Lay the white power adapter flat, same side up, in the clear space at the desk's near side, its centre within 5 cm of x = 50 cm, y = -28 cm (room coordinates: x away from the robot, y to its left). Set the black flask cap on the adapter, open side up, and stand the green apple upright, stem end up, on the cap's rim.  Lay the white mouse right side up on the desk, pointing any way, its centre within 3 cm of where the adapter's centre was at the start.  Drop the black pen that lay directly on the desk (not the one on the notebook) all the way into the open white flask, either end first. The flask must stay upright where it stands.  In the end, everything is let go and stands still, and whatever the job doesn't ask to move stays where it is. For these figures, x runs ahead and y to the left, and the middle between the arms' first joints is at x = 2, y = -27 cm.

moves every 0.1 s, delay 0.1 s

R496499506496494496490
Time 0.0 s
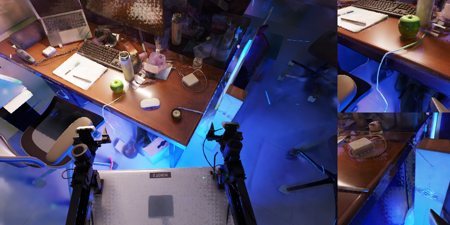C557 R564698361501520598599513497088 L410698356494525597600496507088

R493499511491489492490
R489492515491485490484
R488489516492484490489
R489491515492484489485
R489493514491484489490
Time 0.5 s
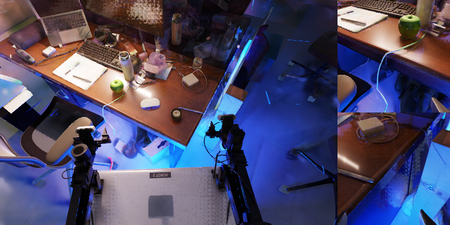C557 R561698366488537592599502513067 L410698356494525597600496507088

R489495514490484489486
R489497513489484489490
R490498512489484490488
R489498512489483490492
R489499512489483490489
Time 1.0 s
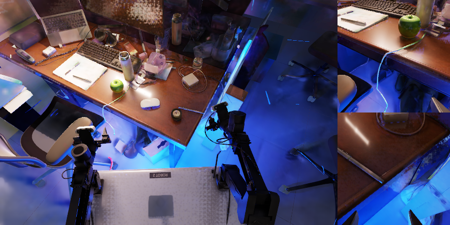C557 R557696373475556579592490537046 L410698356494525597600496507088

R489499511489484489492
R489499510488484489491
R490499510488484489494
R491500510488484489493
R491500509488484489495
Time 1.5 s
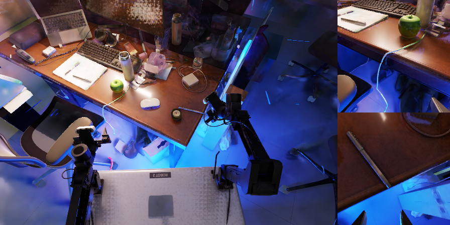C557 R552695380468573560578484561032 L410698356494525597600496507088

R491500509487485490495
R492500508487485490500
R492500507487485489500
R492500507487484489500
R492500507487484489500
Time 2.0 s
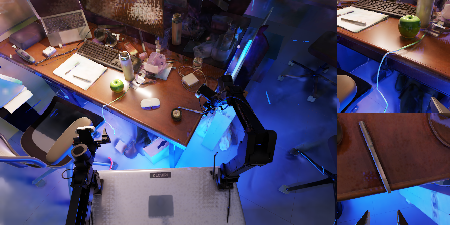C557 R548694387470588537558486580026 L410698356494525597600496507088

R493500506487484489500
R492501505486485489500
R493502505486485490500
R496503500490490493500
R498505497493493495500
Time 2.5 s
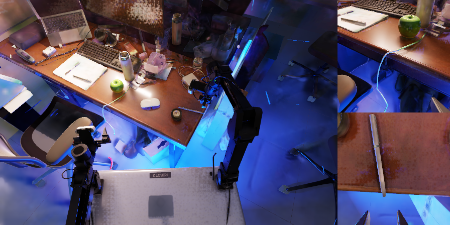C557 R544694393479597515537494593026 L410698356494525597600496507088

R497506498495495497500
R496507499496495497500
R497506498496496497500
R497505499496496497500
R498505499496496497500
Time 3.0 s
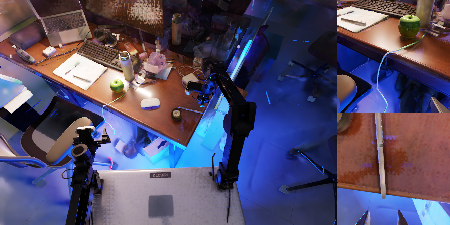C557 R542697395484598508530497595026 L410698356494525597600496507088

R498505499496496497500
R498503497497497498500
R499500496498498499500
R500499496
R500499496
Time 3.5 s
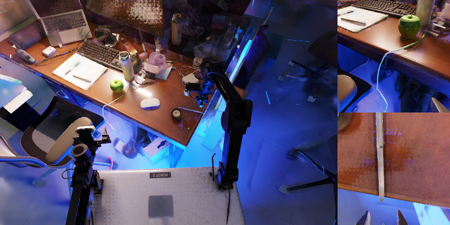C557 R541699396486599505526499596026 L410698356494525597600496507088

R500499496
R500499496
R500499496
R500499496
R500499496
R500499497
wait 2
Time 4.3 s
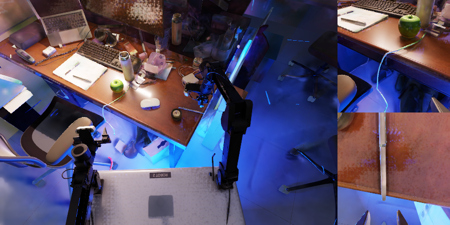C557 R542699395486599504526500597026 L410698356494525597600496507088

hold
hold
R499512499
R498524498500501500500
R498530499
R498526501
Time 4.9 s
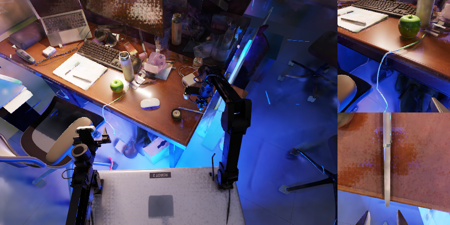C557 R541705393487599502525502597026 L410698356494525597600496507088

R498516502
R497513503
R498513503
R498513502
R498512502
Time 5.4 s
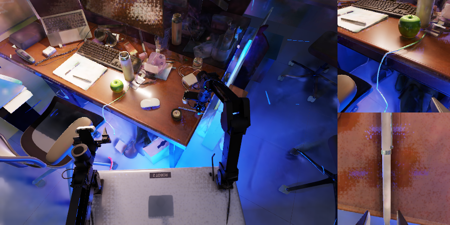C557 R540713393486599503525500597026 L410698356494525597600496507088

R499509501
R499508501
R499508501
R499510501
R499510501
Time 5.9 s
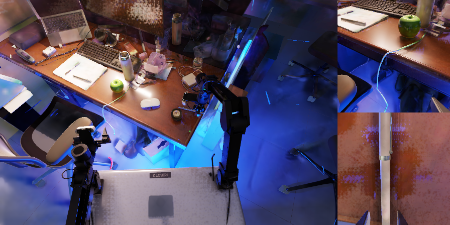C557 R540717393486599504525500597026 L410698356494525597600496507088

R499509501
R499506501
R500503501
R500502500
R500502500
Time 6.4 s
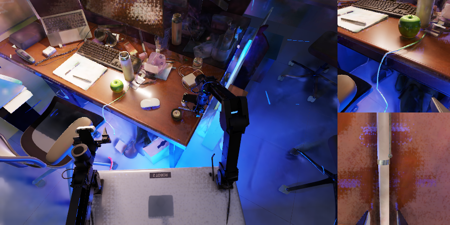C557 R540719393486599504526500597026 L410698356494525597600496507088

R500502500
R500502500
R500502500
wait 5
R500501500500501500474
R500502500500501500474
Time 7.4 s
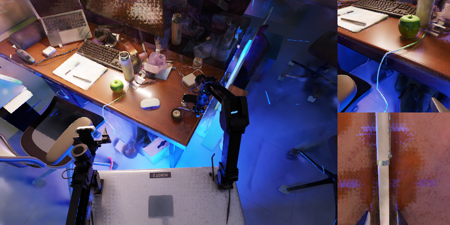C557 R540720393486599504526500596019 L410698356494525597600496507088

R500502500500500500488
R500501500500500500493
R500501500500500500493
R500501500500500500493
R499486500
R499471500500500501493
R499472500
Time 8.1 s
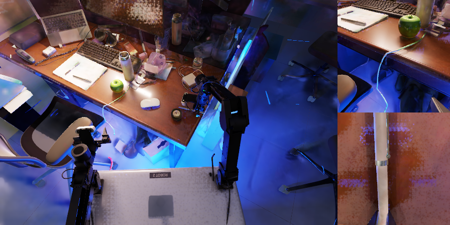C557 R539716394486599504527500596008 L410698356494525597600496507088

R488473500502500508493
R478473502504500515493
R481478502503500512493
R479482504504500513493
R473484504505500517493
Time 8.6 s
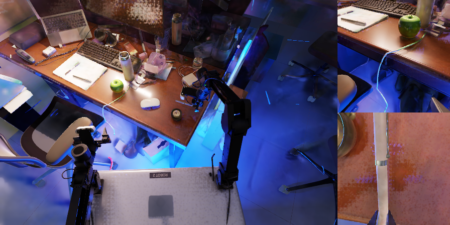C557 R534707395474596507527500596008 L410698356494525597600496507088

R466481506508500521493
R465480508508500522493
R469481508507500519493 L512493507501503499483
R474483507506500517493 L524486513503507497483
R476484505506500516493 L529475517506508496491
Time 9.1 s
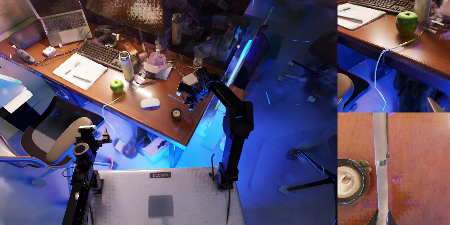C557 R521702396449585514528501596008 L413699357497527596600496504076

R484487504504500511493 L518477512507505496500
R483486505505500511493 L518478512506505496485
R481485505505500513493 L524479515505507496485
R476482505506499515493 L530474518506508495492
R483485504505499511493 L519478512506505496500
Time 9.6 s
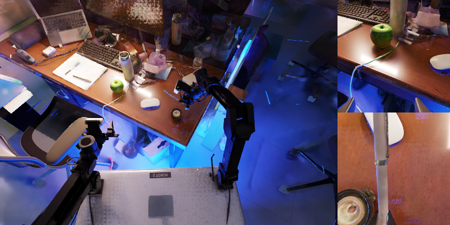C557 R514699398435574519529501596008 L425692364510522597599491492057

R483485504505499511493 L519478512506505496489
R481484504505500513493 L525479514505507496489
R477482505506500515493 L531475517506509495494
R484484504505499511493 L521480511505506496500
R484483504505499511493 L521480511505506496493
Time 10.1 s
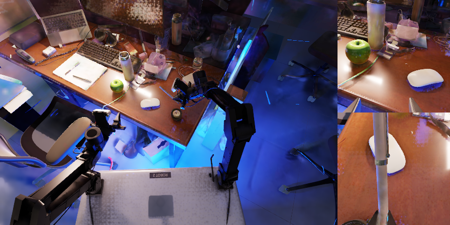C557 R506696399424561523530501596008 L435685371521516596597487481046

R481483504505499513493 L526479514505508496493
R477481505506499515493 L532475516506510495500
R484483504505499511493 L522480510505507496500
R485483504505499511493 L522481510504507496500
R483483504506500513493 L527480513504508496500
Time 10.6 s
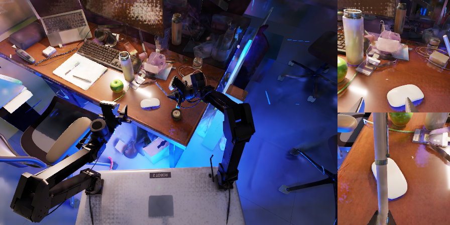C557 R499692400416548526530502595008 L446678378531511594594484470040

R478481504507499515493 L533476515505510495500
R485483504505499511493 L522482509504507496500
R485484504505499510493 L521483510504507496495
R483486504505500512493 L526481513504508496495
R481485503506499513493 L529478514505509495500
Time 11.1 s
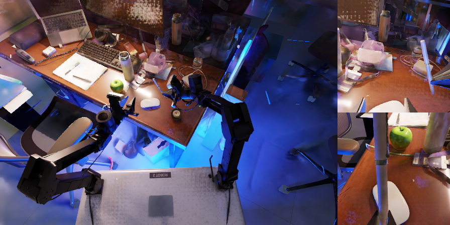C557 R492688402410532529531502595008 L457671385542505591590481460036

R486485503505499510493 L522482509504507496500
R488485503505499509493 L517487509503505497500
R489487502504499508493 L515489510503504498500
R489488502504499508493 L514490509502503498500
R491489502504500507493 L512491507502503498500
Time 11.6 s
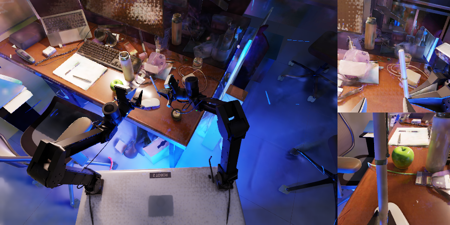C557 R486685403406518529530502595008 L465667391549501587585479452035

R493490501504500506493 L510492506502502498500
R495491502503500505493 L508493505502502499500
R495491503503500504493 L507492504502502499500
R495492502503500504493 L507492504502502499500
R495491502504500504493 L508493504502502499500
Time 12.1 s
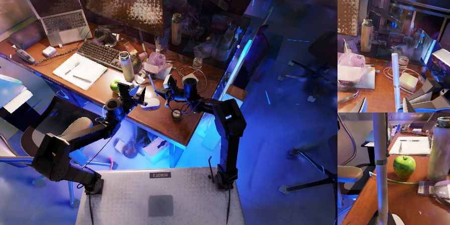C557 R482684403405511529530503595008 L469665395551499586584479450035

R496490502504501503493 L507494503502502499500
R498492502503501502493 L505494500
R499493502 L503494499
R500494502 L502494499
R500495501 L502494499
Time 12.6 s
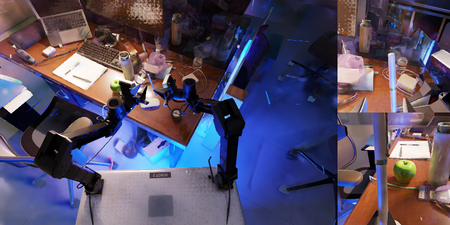C557 R481683403405508530530502595008 L470665396551499586584479450035

R500494501 L502494499
R500494501 L502494499
R500494502 L502494499
R500494502 L502496499
R500494501 L501497499
R500494502
R500494502
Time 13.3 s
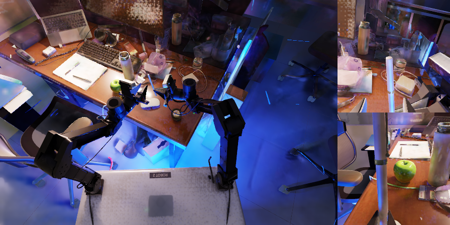C557 R481683403405508530530502595008 L470664396552498585583479449035

R500494501
R500494502
R500494502
R500494502
R500494502
R500494501
R500495501
R500496501
R500497501
R500497501
R500497501
R500497501
R500497501
R500498501
hold
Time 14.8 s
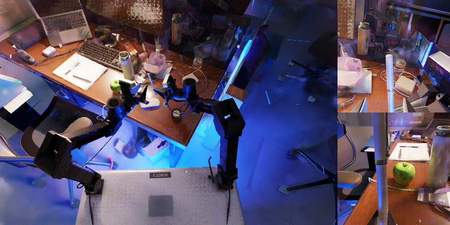C557 R481682403405507530530501595008 L471664396552497585583479449035

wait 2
L507499509
L513497515
L511501513
L508503512499499501494
L507503513499499501494
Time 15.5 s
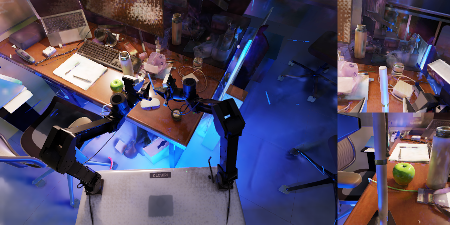C557 R481682403405507530530501595008 L474662400553496585583479448034

L506503512
L504504509
L504505508
L504505508
L503505508
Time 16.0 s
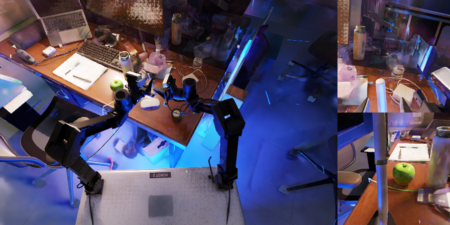C557 R481682403405507530530501595008 L477661405553496585583479447030

L503504508
L503504508
L501505505
L500505503
L500505502
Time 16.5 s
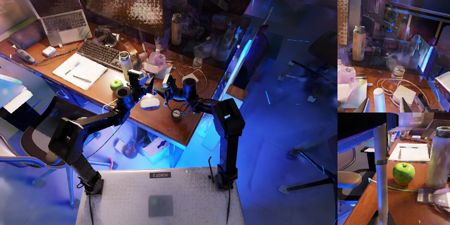C557 R481682403405507530530501595008 L479661407553496585583479447030

L499505502
L499505502
L499505502
L499505502
L499504501
L499504502
L499504501
L499503501
L499503501
L499503501
L499503501
L499503501
L499503501
L500503501
L500502501
hold
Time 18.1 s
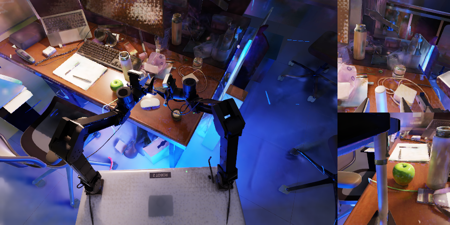C557 R481682403405507530530501595008 L479662408552497585583479448030

hold
hold
L500500500500500500470
L500500500500500500470
L500500500500500500485
L501500499500500500492
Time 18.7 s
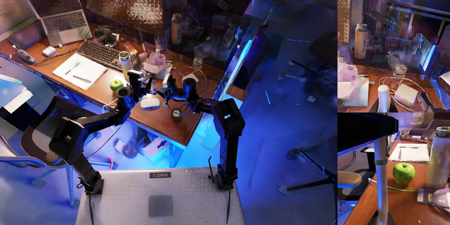C557 R481682403405507530530501595008 L478662408552497586583479449008

L501500499500500500492
L500500499500500500492
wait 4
R500500499500500500518
R500500499500500500518
R500500499500500500513
hold
hold
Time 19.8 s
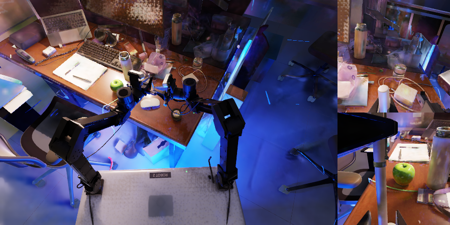C557 R481682403405507530530501595024 L479663408552498585583479449008

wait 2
R514498496 L489496506
R529498493499501499500 L478493511
R528497494 L479492510
R527502503497503496517 L480488510499496503492
R529509510493506492517 L477485512498492505492
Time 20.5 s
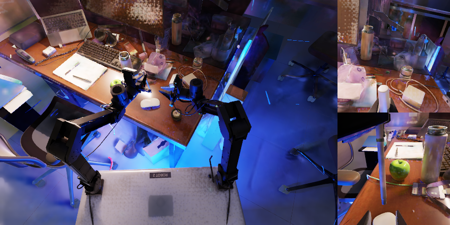C557 R490681402406508532533502595028 L471661411550498586584480450008

R526510511493507492510 L478487512499492505492
R525511514493508491517 L475489513499490506492
R527512518492509490516 L473487515498489508492
R523509515493508491508 L477486512499490506492
R524510515492509491514 L476487512498489506492
